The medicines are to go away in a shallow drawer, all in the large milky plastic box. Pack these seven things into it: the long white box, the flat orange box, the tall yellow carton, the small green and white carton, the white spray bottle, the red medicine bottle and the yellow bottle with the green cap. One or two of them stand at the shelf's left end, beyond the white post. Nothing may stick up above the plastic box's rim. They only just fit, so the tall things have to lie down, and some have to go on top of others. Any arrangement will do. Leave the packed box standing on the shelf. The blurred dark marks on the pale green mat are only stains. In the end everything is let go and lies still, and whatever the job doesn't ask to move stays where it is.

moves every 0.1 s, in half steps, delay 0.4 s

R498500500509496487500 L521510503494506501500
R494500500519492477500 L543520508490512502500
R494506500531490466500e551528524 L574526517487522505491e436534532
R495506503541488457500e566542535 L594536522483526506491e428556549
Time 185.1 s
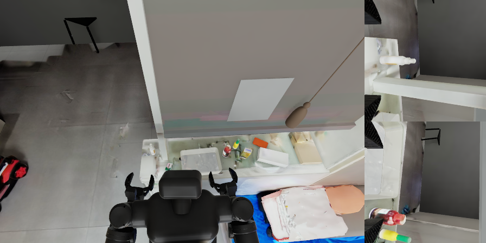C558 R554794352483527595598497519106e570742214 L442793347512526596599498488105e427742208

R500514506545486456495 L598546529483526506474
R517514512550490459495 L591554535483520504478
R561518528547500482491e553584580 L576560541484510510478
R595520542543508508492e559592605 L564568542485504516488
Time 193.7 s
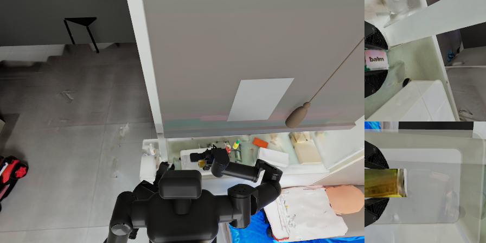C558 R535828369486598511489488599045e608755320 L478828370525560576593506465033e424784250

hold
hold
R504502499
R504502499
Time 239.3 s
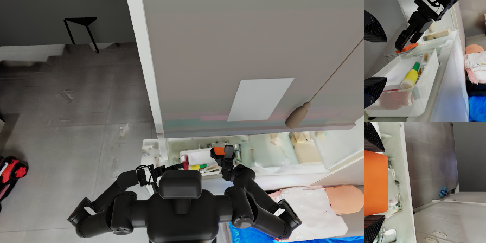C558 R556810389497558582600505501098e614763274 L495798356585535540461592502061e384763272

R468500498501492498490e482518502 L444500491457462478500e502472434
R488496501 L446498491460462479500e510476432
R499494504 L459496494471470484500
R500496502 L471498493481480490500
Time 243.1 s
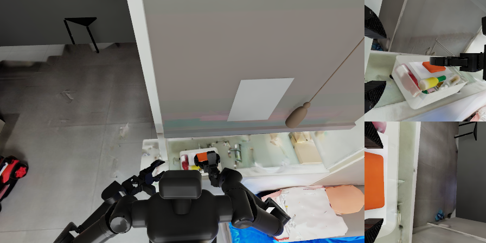C558 R540809383485557581599502516105e612763274 L473798356569539561506580441070e382752248

R634508491499508494500e512442431
R633504490501508496500
R602504489500506498500
R576504491
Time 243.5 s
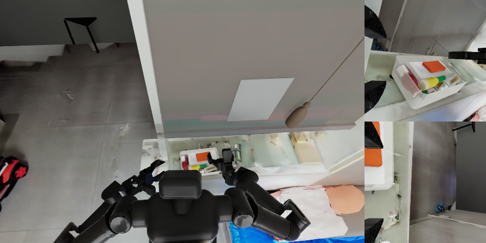C558 R562806384489557581599502512105e620751267 L473798356569539561506580441070e382752248

R536500497
R514500499
hold
hold
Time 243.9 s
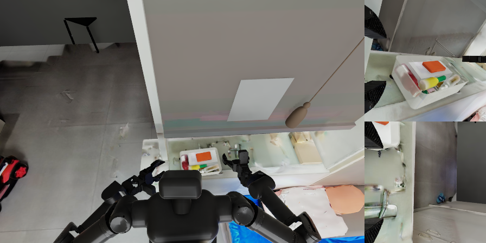C558 R583807382492557582600500509105e621743256 L473798356569539561506580441070e382752248

hold
hold
hold
hold
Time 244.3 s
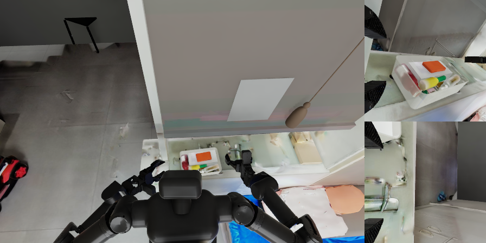C558 R584807382493557582600500509105e621742255 L473798356569539561506580441070e382752248

hold
hold
hold
hold
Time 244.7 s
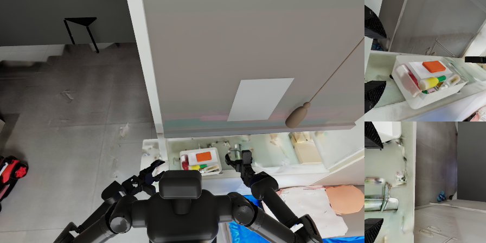C558 R584807382493557582600500509105e621742255 L473798356569539561506580441070e382752248

hold
hold
hold
hold
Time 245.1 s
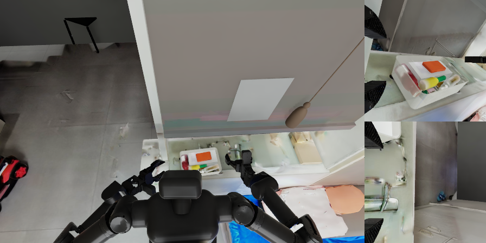C558 R584807382493557582600500509105e621742255 L473798356569539561506580441070e382752248

done
